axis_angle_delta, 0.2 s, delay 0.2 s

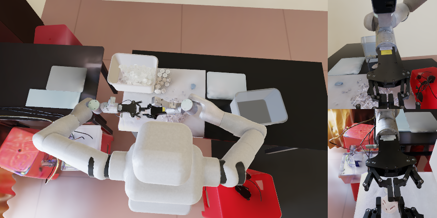R 305 109 136, 1 88 -47, 100 -1 0, 28. L 311 124 155, 0 -100 0, -100 0 -4, 2. Camera -20 12 1219, 30 0 -95, 5 -100 2

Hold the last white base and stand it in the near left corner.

right position: 0.0 0.0 0.0; rotation: 0.77 -0.63 -0.13 0.1; gripper: 1.2
left position: 0.0 0.2 -0.7; rotation: 1.00 0.03 0.02 0.5; gripper: 0.0
